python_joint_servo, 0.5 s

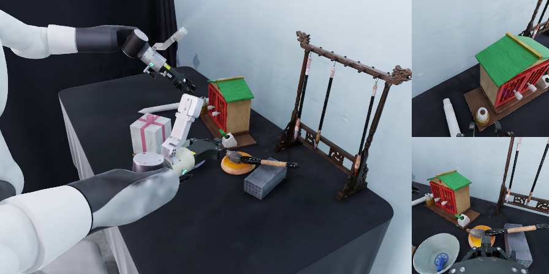R joints 23 62 -54 -101 57 -9 -8, 519 -193 151, 86 47 -21, 48 -88 1, 0. L joints -46 39 46 -65 -42 34 -21, 637 228 101, 65 -41 -64, -53 -85 1, 39. Camera 178 -813 621, 38 75 -54, 90 -45 0
right.servo_j([0.395, 1.082, -0.949, -1.771, 0.997, -0.157, -0.139])
right.gripper.move(0.000)
left.servo_j([-0.804, 0.679, 0.801, -1.136, -0.731, 0.593, -0.374])
left.gripper.move(0.039)

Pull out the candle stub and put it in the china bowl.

right.servo_j([0.391, 1.088, -0.947, -1.767, 1.000, -0.163, -0.135])
left.servo_j([-0.817, 0.656, 0.811, -1.097, -0.721, 0.581, -0.381])
left.gripper.move(0.040)
